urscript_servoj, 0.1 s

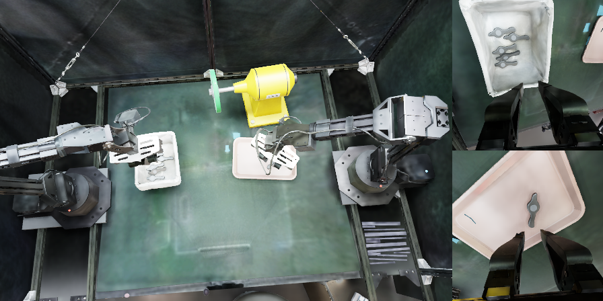R joints -12 1 33 1 54 116, 64 -164 49, -2 -2 -100, -62 -78 2, 24. L joints 15 -24 39 -3 60 -78, 65 209 154, 2 -26 -97, 9 -96 26, 22. Camera -221 -6 1044, 32 -1 -95, -7 -100 -1
servoj([-0.2174, 0.0169, 0.5733, 0.0109, 0.9393, 2.0222]) # right
rq_move(153) # right
servoj([0.2625, -0.4132, 0.6767, -0.0500, 1.0504, -1.3570]) # left
rq_move(162) # left

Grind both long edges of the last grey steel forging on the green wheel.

servoj([-0.2149, 0.0231, 0.5766, 0.0119, 0.9283, 2.0262]) # right
rq_move(152) # right
servoj([0.2665, -0.4250, 0.6709, -0.0546, 1.0558, -1.3523]) # left
rq_move(159) # left
